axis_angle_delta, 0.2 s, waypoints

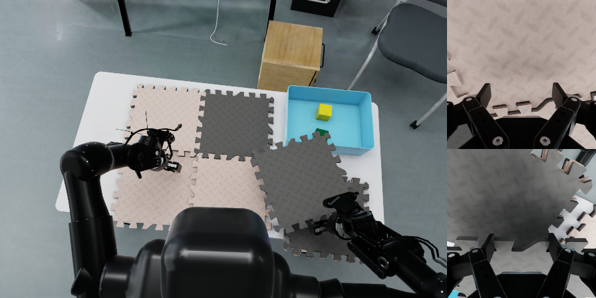R 237 -337 137, 24 10 -97, -40 92 0, 72. L 384 225 51, 13 -1 -99, 15 99 1, 84. Camera 31 -15 1219, 36 2 -93, 11 -99 2

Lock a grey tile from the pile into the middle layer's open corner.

right position: 2.5 5.7 0.1; rotation: -0.04 0.01 1.00 11.9; gripper: 6.0
left position: -5.7 -1.4 1.6; rotation: 0.01 0.12 -0.99 8.0; gripper: 8.5
